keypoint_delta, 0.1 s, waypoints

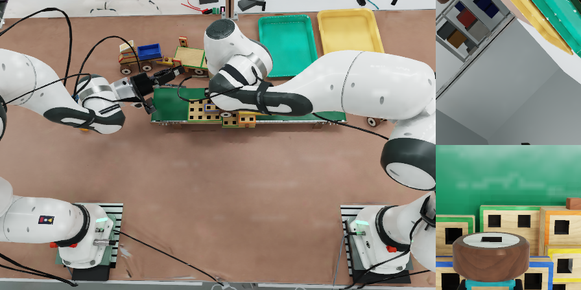R -5 832 429, 3 100 -3, 100 -3 -1, 32. L -162 774 537, 91 0 41, -29 71 64, 43. Camera 1024, -4 95 31, 100 4 0

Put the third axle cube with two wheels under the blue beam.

R500505501529498501466501502 L499501501501502501502496495
